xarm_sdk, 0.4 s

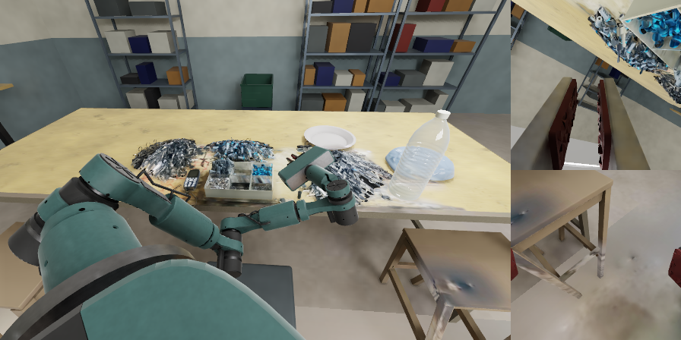R 661 -410 -67, 81 -1 -58, -3 -100 -2, 86. L 614 418 154, 48 82 -32, -83 31 -46, 11. Base. Head 47 36. Camera 88 43 574, 55 59 -59, 72 -69 -1
right.set_servo_cartesian([661.3, -409.6, -66.9, -178.0, -54.3, -3.5])
right.set_gripper_position(850)
left.set_servo_cartesian([613.7, 417.9, 153.9, -124.8, 56.2, -60.1])
left.set_gripper_position(108)
base.move(0.0, 0.0, 0.0)
head.move(47.0, 35.9)

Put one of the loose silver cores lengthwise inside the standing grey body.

right.set_servo_cartesian([661.4, -409.6, -67.0, -177.9, -54.3, -3.6])
left.set_servo_cartesian([605.9, 468.2, 169.7, -119.6, 30.9, -40.9])
left.set_gripper_position(104)
base.move(-0.1, 0.0, 0.0)
head.move(46.9, 35.9)
